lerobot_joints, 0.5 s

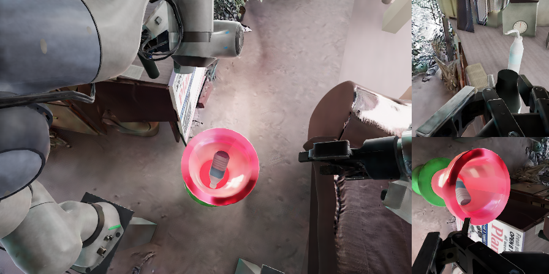R joints 26 -40 -24 -149 25 109 -9, 325 -190 541, -10 62 -78, -11 77 63, 88. L joints -23 11 1 -116 61 91 51, 546 365 497, 7 92 -39, 100 -8 -2, 34. Camera 124 -16 1041, 34 13 -93, 35 -94 0
{"right_j1.pos": 26.0, "right_j2.pos": -40.3, "right_j3.pos": -23.8, "right_j4.pos": -148.9, "right_j5.pos": 25.2, "right_j6.pos": 108.5, "right_j7.pos": -9.1, "right_grip.pos": 100, "left_j1.pos": -23.2, "left_j2.pos": 11.5, "left_j3.pos": 1.5, "left_j4.pos": -115.7, "left_j5.pos": 60.7, "left_j6.pos": 91.4, "left_j7.pos": 50.7, "left_grip.pos": 39}

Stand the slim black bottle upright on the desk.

{"right_j1.pos": 26.0, "right_j2.pos": -40.3, "right_j3.pos": -23.8, "right_j4.pos": -148.9, "right_j5.pos": 25.2, "right_j6.pos": 108.5, "right_j7.pos": -9.1, "right_grip.pos": 99, "left_j1.pos": -18.9, "left_j2.pos": 28.5, "left_j3.pos": 8.6, "left_j4.pos": -101.4, "left_j5.pos": 70.1, "left_j6.pos": 93.5, "left_j7.pos": 47.8, "left_grip.pos": 0}
